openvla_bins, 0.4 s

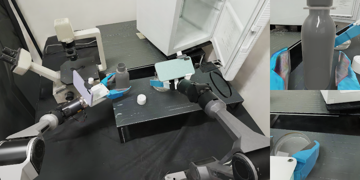R 133 -46 843, -22 -22 95, 96 -21 17, 96. L -53 -40 803, 81 -45 39, 59 59 -54, 74. Camera 776, -1 -66 -75

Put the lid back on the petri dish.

128 128 128 128 128 129 203 128 128 128 128 128 128 141
